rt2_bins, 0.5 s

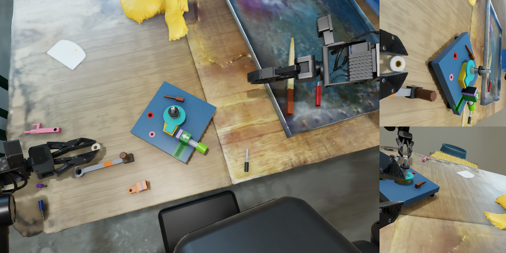R 442 -225 171, 31 82 -48, 18 -55 -82, 35. L 385 300 62, 20 -84 -50, -98 -22 -1, 27. Camera 170 38 709, 31 -8 -95, -25 -97 0

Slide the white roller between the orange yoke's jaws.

0 128 128 128 128 128 128 168 90 120 128 129 128 119 255
